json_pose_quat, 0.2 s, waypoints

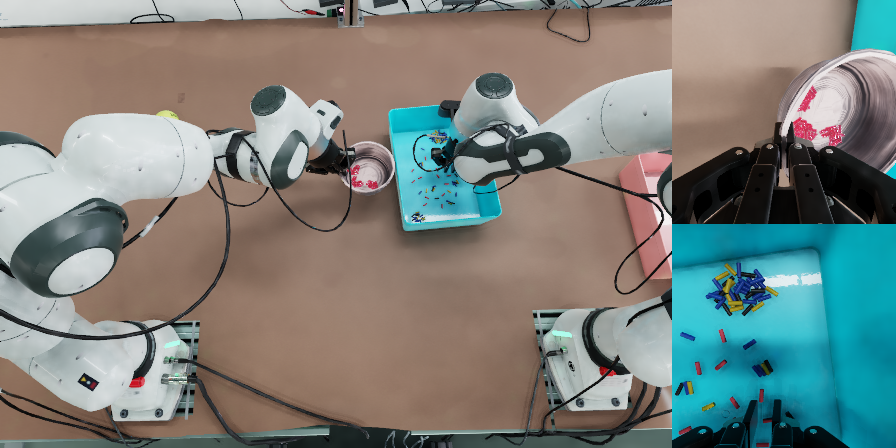R 453 -251 26, -1 0 -100, -9 -100 0, 17. L 414 44 111, 2 -37 -93, 6 -93 37, 6. Camera -20 55 1069, 30 1 -96, -3 -100 -2
{"right": {"position": [0.453, -0.251, 0.026], "rotation": [0.000, 0.999, -0.047, -0.005], "gripper": 0.017}, "left": {"position": [0.414, 0.044, 0.111], "rotation": [0.187, 0.982, 0.033, 0.002], "gripper": 0.006}}

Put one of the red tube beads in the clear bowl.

{"right": {"position": [0.462, -0.247, 0.013], "rotation": [0.002, 0.999, -0.049, -0.002]}, "left": {"position": [0.419, 0.046, 0.112], "rotation": [0.179, 0.983, 0.033, 0.005], "gripper": 0.000}}
